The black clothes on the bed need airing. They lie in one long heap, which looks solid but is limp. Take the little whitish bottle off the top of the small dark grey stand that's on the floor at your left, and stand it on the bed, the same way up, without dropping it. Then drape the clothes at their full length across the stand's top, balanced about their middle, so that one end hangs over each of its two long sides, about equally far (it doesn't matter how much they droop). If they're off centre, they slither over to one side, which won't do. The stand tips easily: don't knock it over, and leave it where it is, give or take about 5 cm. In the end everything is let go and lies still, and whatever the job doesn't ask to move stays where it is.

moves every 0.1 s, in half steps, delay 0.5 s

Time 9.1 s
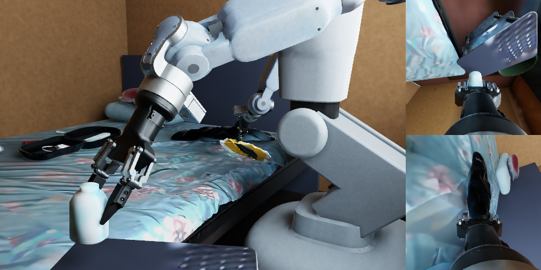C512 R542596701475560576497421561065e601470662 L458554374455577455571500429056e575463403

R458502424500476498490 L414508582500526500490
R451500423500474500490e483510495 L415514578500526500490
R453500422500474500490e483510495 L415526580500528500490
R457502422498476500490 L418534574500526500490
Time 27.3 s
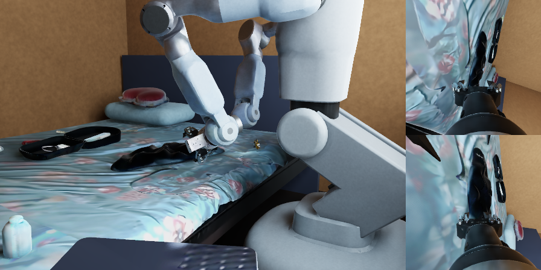C512 R490598623435559548463420548057e555479638 L487582582464540584460412525088e472473503

R510486502
R509482503500502498460
R506488501500502498460
R504498501500500498460
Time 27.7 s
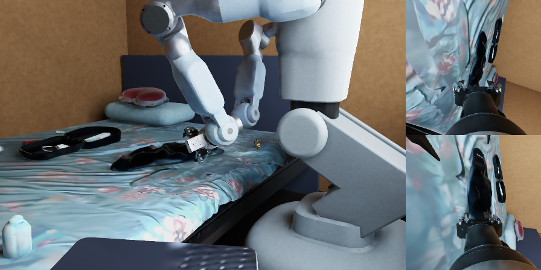C512 R490598623435559547463421548056e555479639 L487582582464540584460412525088e472473503

R505502503500500500460
R505502503500500500460
R505502503500500498460
R505504503500500498460
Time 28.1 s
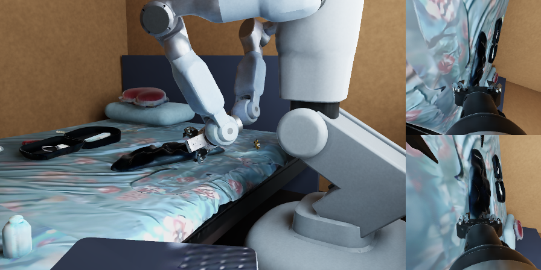C512 R490595623435560547463421548042e555477639 L487582582464540584460412525088e472473503

R504504501
R504502501
R504502501
hold
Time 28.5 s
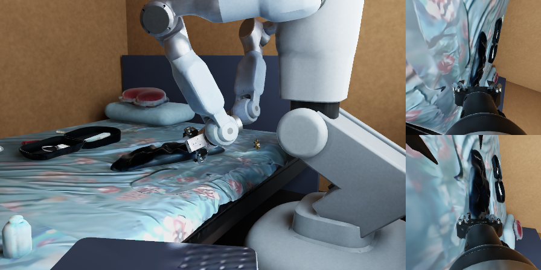C512 R490595623435560547462421548041e556477640 L487582582464540584460412525088e472473503

hold
hold
hold
R499500492500494498490
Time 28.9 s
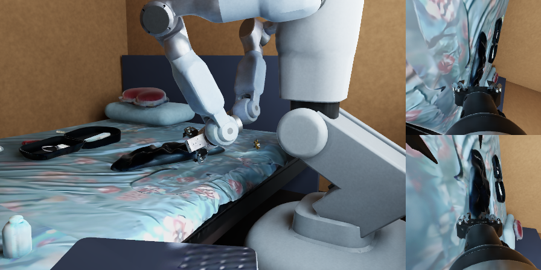C512 R491595624435560547462421548041e556476640 L487582582464540584460412525088e472473503

R498500484498488498490
R494498473495478497490
R492496461493472495490
R494492462493472495490
R494490464493472495490
R496484472490478489490
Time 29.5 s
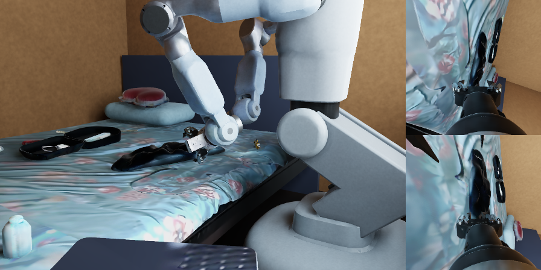C512 R491595623434560545460421547041e556475640 L487582582464540584460412525088e472473503

R495478479487486484490e511438517
R494468485485490480490e519428519
R493462491485492480490
R487460494488494486490
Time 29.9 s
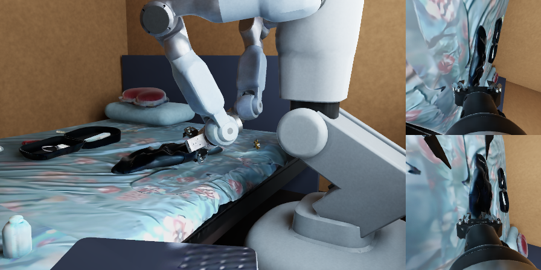C512 R490594617430565529448425541040e556467642 L487582582464540584460412525088e472473503

R485464496490494489490
R488476498493496495490
R486484500
R490492498
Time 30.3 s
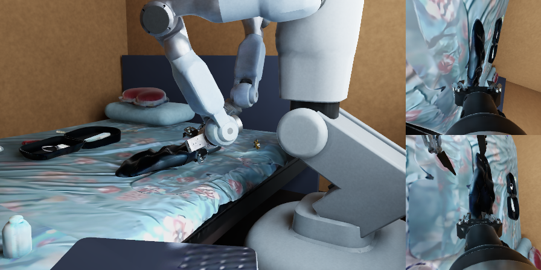C512 R492591614439578517434439544040e557455644 L487582582464540584460412525088e472473503

R490492498
R490492498
R490492498
R491494497
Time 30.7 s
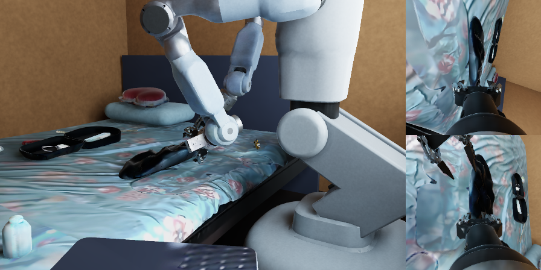C512 R491588614444582512430445545040e559447644 L487582582464540584460412525088e472473503

R493496497
R493496497
R496496499
hold
hold
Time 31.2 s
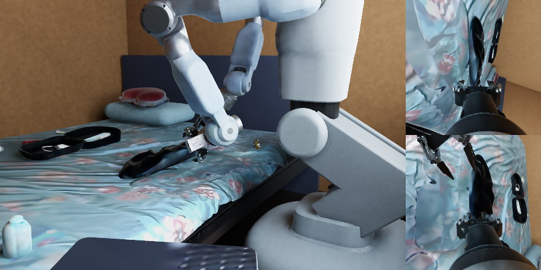C512 R491587614443582511430445545040e559447644 L487582582464540584460412525088e472473503

hold
hold
L496502515
L492506530500504500500
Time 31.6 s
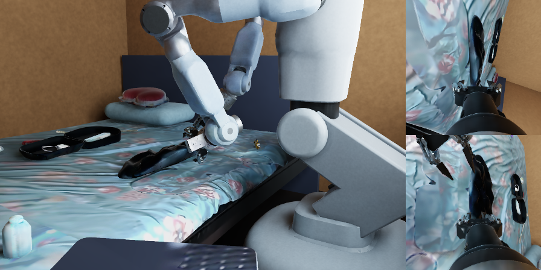C512 R490587614443581511430445545040e559447644 L487582582464540584460412525088e472473503

L486512563500508500500
L477516583500510502500
L473516587503508504500
L473518573
L478524564
L479526562
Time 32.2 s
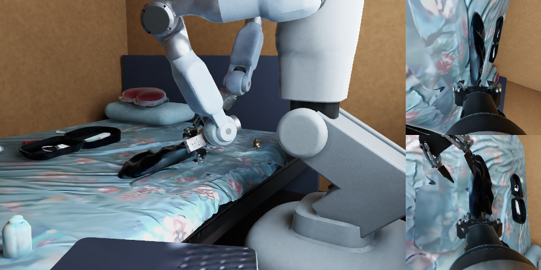C512 R490587614443581511430444545040e559447644 L486584587467542585460413527088e473473506

L482524551
L486518541
L493510521500502500460
L498504510500502500460
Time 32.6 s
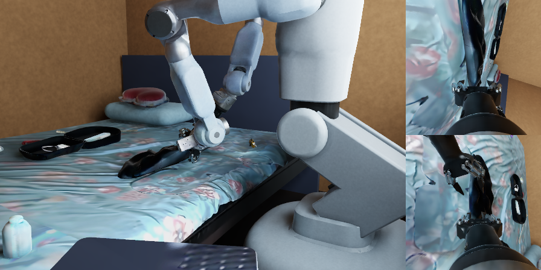C512 R490587614443581511430444545040e559447644 L481588602469541586462412528088e475475513

L500502502500500500460
L500502502500500500460e498506490
L500502502500500500460e498506488
L502502502500500498460
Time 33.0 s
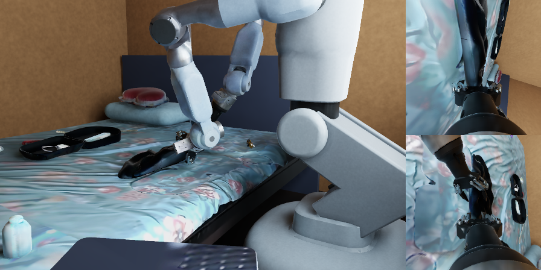C512 R490587614443581511430444545040e559447644 L479591610469540586462412528079e477478517

L502502502500500498460
L500502500500500500460
hold
hold
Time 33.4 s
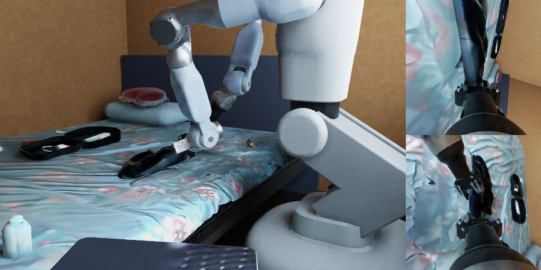C512 R490586614443581511430444545039e559446644 L478591610470540586463412528051e477478517

hold
hold
R500502498500500500524
R500502498500500500524
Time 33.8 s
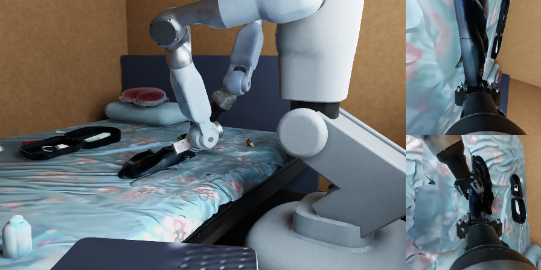C512 R490586614443581512430444545039e559447644 L478591610470540586462412528051e477479516

R500500498500500500521
R503502504502502500507
R503502504
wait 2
R500500502500500500522
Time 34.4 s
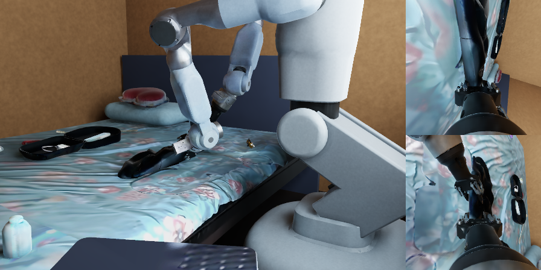C512 R489586613443581511430444545061e559447644 L478591610470540586462412528051e477479516

R500500502500500500522
R508490499500500500518
R516482498500500500507
R541462492500500500509
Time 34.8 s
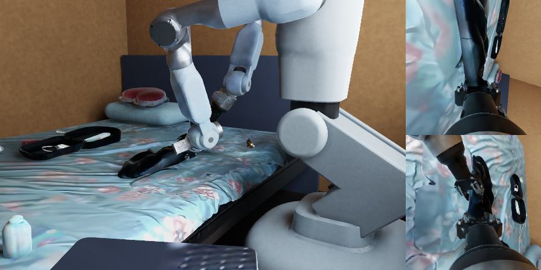C512 R490587614443581512430444545061e559447644 L478591610470540586462412528051e477479516

R557446491500500500508
R576442496500500502510 L498486498497500496490
R588446506503500506506 L498472498495498495490
R599456515505500505507 L493436497493498491490
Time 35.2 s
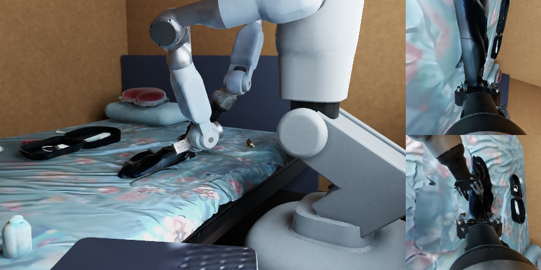C512 R491585613442581512430444545084e561445645 L479591610470540586462412528050e477479516

R598460517503500506505 L494406499492498485490
R592462518503500506506 L486380498491498483490
R588464519503502506500 L485374494491498483490
R563474512 L479376483494492487490e496382434
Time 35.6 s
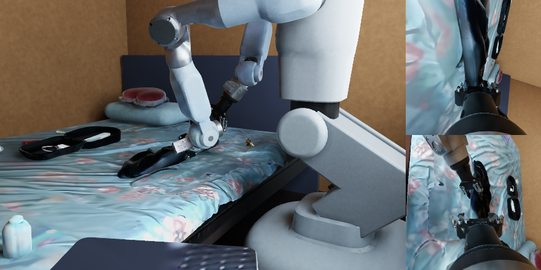C512 R504574614440579513432441544094e569438649 L478590609470543585460413530050e475473514

R542486508500500502500e514484500 L476380475496486490490e503396427
R515490504e495488495 L472388464499482492490
R506498501 L469390460501482494490
L467398459499482496490
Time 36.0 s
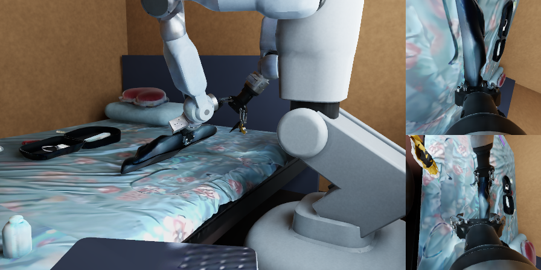C512 R522566618436575516435436542101e579432653 L476573605474555579449422537050e472454507

L467404459499482496490
L477428471502488498490
Re487496492 L483450484502494500490
Re487496492 L493476493
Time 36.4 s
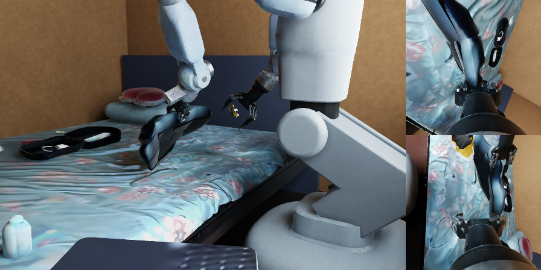C512 R527564618436575516435436541101e583430654 L469553597468560574439428532050e473435493

L494484501
L499492504
L499492504
L499492504
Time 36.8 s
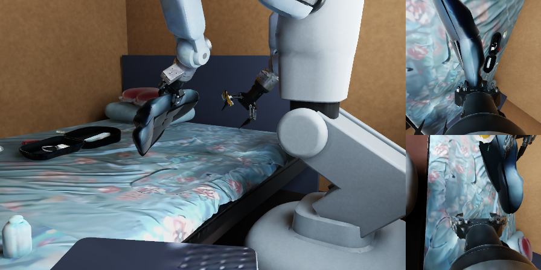C512 R527564618436575516436436542101e582430653 L465540590463562570433430527050e477425481

L499492504
L501494504
L500496502
hold
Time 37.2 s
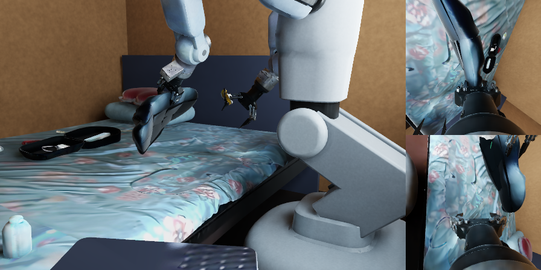C512 R527564618436575516435436542101e581429653 L464539589463562569434430527050e477424480

hold
hold
hold
L492498489500494500490
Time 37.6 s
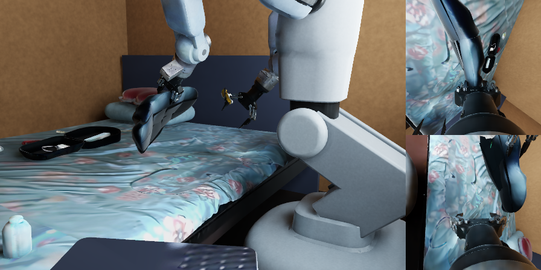C512 R527564619436575516436436542101e581429653 L464538590463561570434430526050e478423479

L482496476500490500490
L463490447500480498490
L445488422500472498490
L434484403500464498490
L431484395500462498490
L429482394500462498490
L429482394500462498490
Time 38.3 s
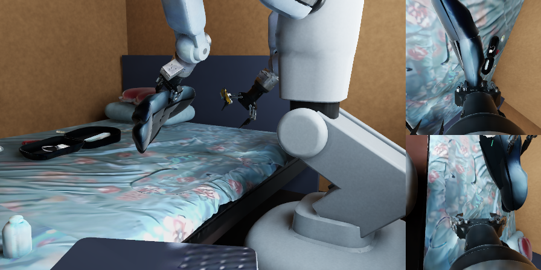C512 R527564619436575516436436542101e581429653 L460537585458561567432430521050e479423474

L432480391500462500490
L438480388500462498490
L446482385500462498490
L449480382500462500490
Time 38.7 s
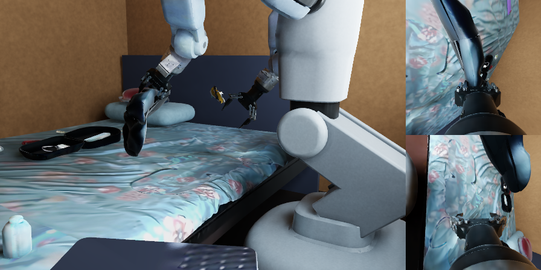C512 R527564619436575516436436542101e581429653 L446534564443562554428431503050e483423460

L459482383502460498490
L466484384502458498490e534492460
L472482385502454500490e525482480
L474482383498452502490
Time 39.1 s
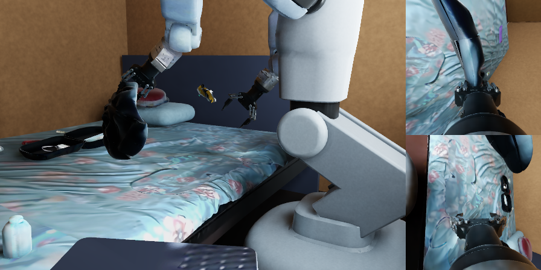C512 R527564619436575516436436542101e581429653 L433530542431563536429432483050e489425446

L481484381500452500490
L485486379500450500490e520486489
L487484377500450500490e520470499
L486480373498452500490
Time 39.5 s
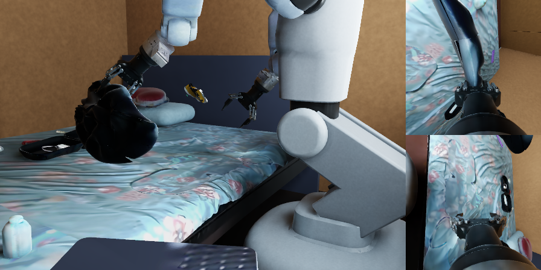C512 R527564619436575516436436542101e581429653 L425527517424563514437433461050e496426435

L494482369500450500490
L498484371500450502490e523476494
L508486371500450502490e521464505
L513484366498450500490
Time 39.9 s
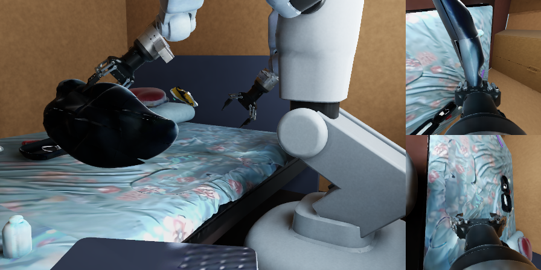C512 R527564619436575516436436542101e581429653 L423524493424564486454433442050e500424432

L522486371500450500490
L529488372500450502490e520462511
L537490375498450502490e516450524
L543488374496450501490
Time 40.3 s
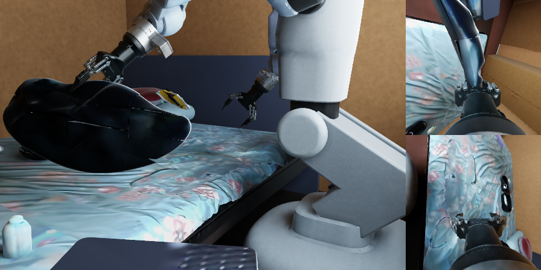C512 R527564619436575516436436542101e581429653 L424522467434564461478434429050e505420430

L553492376498448500490
L558492380498448500490e512458526
L565492385498450500490e508450537
L567490384496452501490
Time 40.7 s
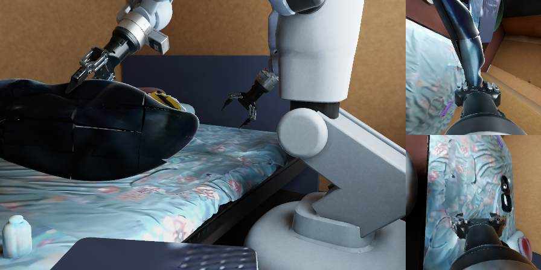C512 R527564619436575516436436542101e581429653 L430520442452565441504434425050e509414431

L578500389498452498490
L580498392498452500490e507474521
L583498396498454500490e503470530
L586492391494454499490
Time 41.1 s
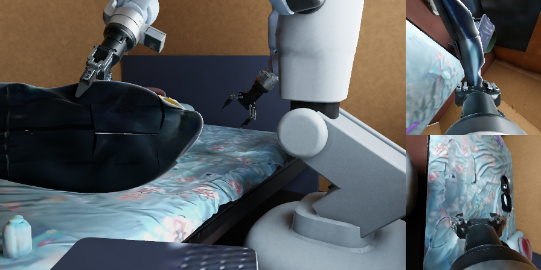C512 R527564619436575516436436542101e581429653 L443519419477565428531434431050e512408434

L589498395496454499490
L587498397498452500490
L589498397498452500490e495500505
L589498395498454500490e489502508
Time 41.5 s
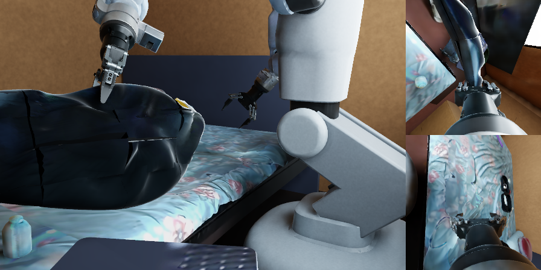C512 R527564619436575516436436542101e581429653 L459520399502565424551434445050e514403436

L583492398496458499490
L578494405496460499490
L554496433496470501490
L535494452496480501490
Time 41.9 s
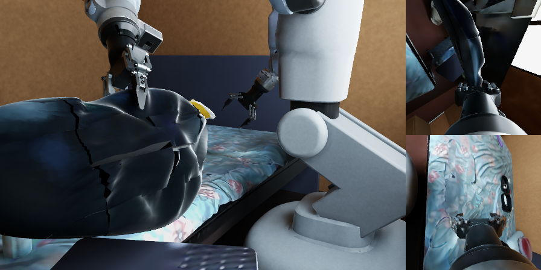C512 R527564619436575516436436542101e581429653 L477521380527566430566434464050e515403436

L514496475498492500490e489502508
L508496487e490498512
L503494493
L501494496
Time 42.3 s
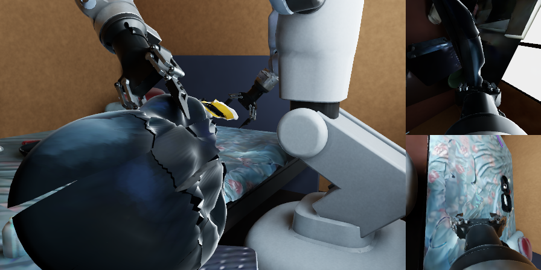C512 R527564619436575516436436542101e581429653 L492521364545564438573433484050e513405435

L501496496
L503496495
L501496496
L502498498
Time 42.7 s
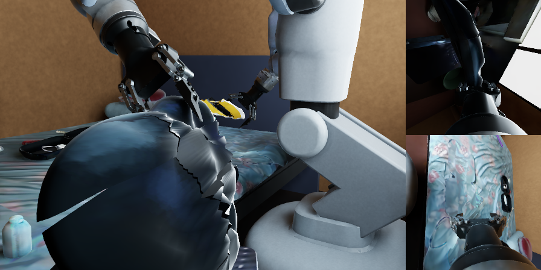C512 R527564619436575516436436542101e581429653 L494521361547564440574434487050e512406435

hold
hold
hold
hold
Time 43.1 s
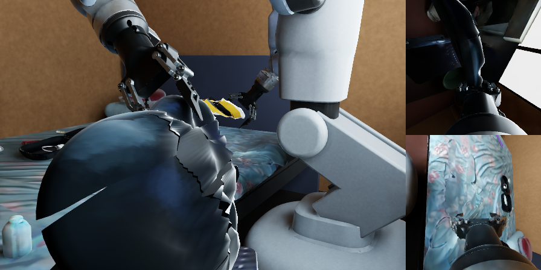C512 R527564619436575516436436542101e581429653 L494520361547564440573433487050e512406435

hold
L498512500
L498526500500500498490
L494552501501500496490
L492568501501500494490
L484574502499500494490e457566484
L479572505499500494490e458568488
L475564506499500492490
L475560508500500490490
L469556511500500490490
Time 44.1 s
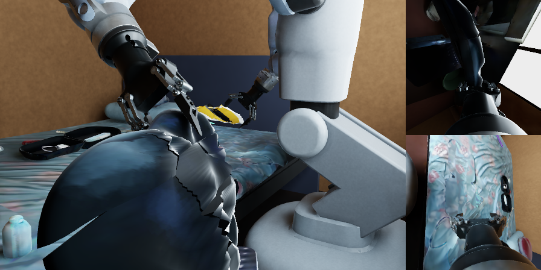C512 R527564619436575516436436542101e581429653 L493529361549563440572432487050e508413433

L467548507500500490490e474576490
L465548508501498492490e473576496
L464542506498500490490
L466546505499500492490
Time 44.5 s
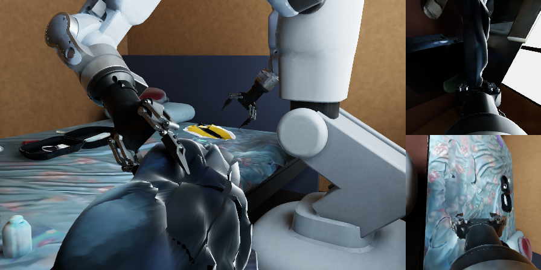C512 R527564619436575516436436542101e581429653 L489541361553559438567427488050e502426430

L467546507499498492490
L470542505499498492490e425550575
L474538500496500490490e423552587
L478526491494502491490
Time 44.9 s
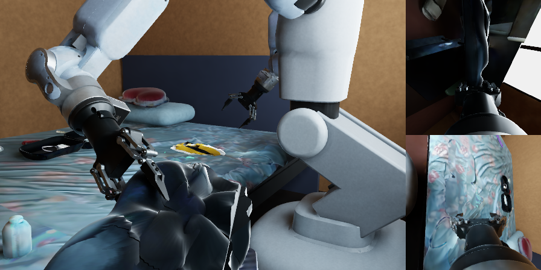C512 R527564619436575516436436542101e581429653 L482549362557553437561422489050e497441428

L485526492497502492490
L487526496499500494490
L488526502499500496490e478550540
L494520501e486530528
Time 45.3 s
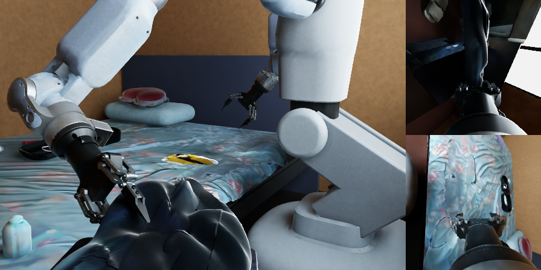C512 R527564619436575516436436542101e581429653 L475557365561550438557419490050e489454435

L496514501
L500512502
L501512504
L501512504
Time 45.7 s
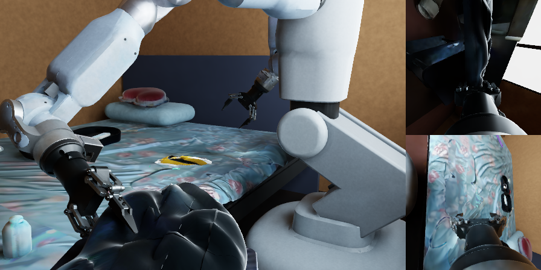C512 R527564619436575516436436542101e581429653 L473560364563545437552415492050e482463444

L501512504
L501512504
L501512504
L501512506
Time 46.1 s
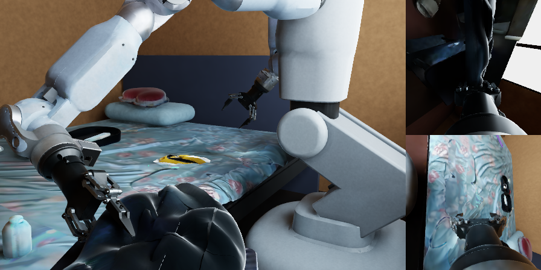C512 R527564619436575516436436542101e581429653 L473561363563544436552415492050e481466447

L501512506
L501512506
L501512506
L501512506
L501506506504498501514
L501500506504498501511
L499496504504500501523
L500492502502500502516
L504494501502498502517e492490513
L504496501502498500509e491494518
L490492498498504498506
L478498501500504502500
